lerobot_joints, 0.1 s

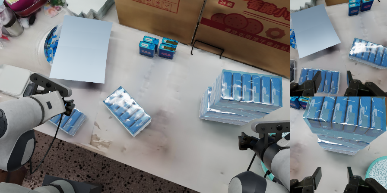R joints -1 -54 -13 -153 -4 124 -25, 377 -383 404, 43 5 -90, 24 -97 7, 53. L joints -6 -57 1 -159 1 127 10, 374 276 386, 43 -5 -90, -25 -97 -6, 53. Camera 199 -55 1237, 27 6 -96, 21 -98 0
{"right_j1.pos": -1.4, "right_j2.pos": -53.9, "right_j3.pos": -13.0, "right_j4.pos": -153.3, "right_j5.pos": -3.7, "right_j6.pos": 124.4, "right_j7.pos": -25.1, "right_grip.pos": 60, "left_j1.pos": -6.3, "left_j2.pos": -57.1, "left_j3.pos": 1.3, "left_j4.pos": -158.6, "left_j5.pos": 1.0, "left_j6.pos": 126.8, "left_j7.pos": 9.5, "left_grip.pos": 60}

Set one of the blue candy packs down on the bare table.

{"right_j1.pos": 1.3, "right_j2.pos": -47.0, "right_j3.pos": -15.8, "right_j4.pos": -146.5, "right_j5.pos": -4.8, "right_j6.pos": 121.6, "right_j7.pos": -31.5, "right_grip.pos": 60, "left_j1.pos": -10.4, "left_j2.pos": -50.5, "left_j3.pos": -0.1, "left_j4.pos": -154.0, "left_j5.pos": -0.6, "left_j6.pos": 127.4, "left_j7.pos": 11.1, "left_grip.pos": 60}
